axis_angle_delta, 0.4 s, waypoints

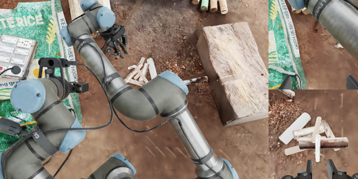R 663 104 125, -34 -46 -82, -80 59 0, 28. L 374 250 423, 46 -3 -88, -2 -100 3, 87. Camera 72 -4 1212, 35 4 -94, 5 -100 -2

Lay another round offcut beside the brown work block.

right position: -3.0 -3.8 -7.0; rotation: 0.57 -0.50 0.65 0.8; gripper: 2.8
